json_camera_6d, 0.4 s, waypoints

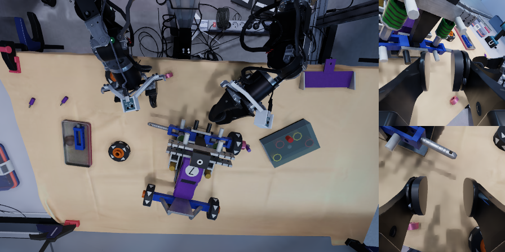R -124 -58 582, 17 57 80, -98 18 8, 44. L 68 -18 522, -67 62 40, -66 -26 -70, 24. Camera 679, -2 34 -94
{"right": {"position": [-0.124, -0.058, 0.582], "rotation": [0.096, 0.802, -0.590, -0.981, 0.177, 0.081], "gripper": 0.044}, "left": {"position": [0.068, -0.018, 0.522], "rotation": [0.334, 0.739, -0.585, -0.663, -0.257, -0.703], "gripper": 0.024}}

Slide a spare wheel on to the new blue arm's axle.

{"right": {"position": [-0.202, -0.134, 0.593], "rotation": [-0.114, 0.919, -0.378, -0.992, -0.127, -0.010], "gripper": 0.047}, "left": {"position": [0.124, -0.053, 0.551], "rotation": [0.022, 0.458, -0.889, -0.776, -0.552, -0.304], "gripper": 0.029}}
